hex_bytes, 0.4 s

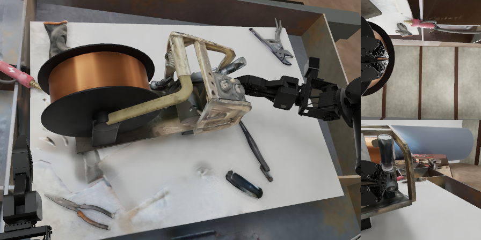R 339 690 437, -90 32 29, 31 95 -9, 0. L -156 669 214, -20 5 98, -1 -100 5, 0. Camera 850, 24 89 39, 97 -26 0

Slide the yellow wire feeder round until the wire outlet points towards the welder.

7FC7FC805809802801FFF800800800800800800FFF
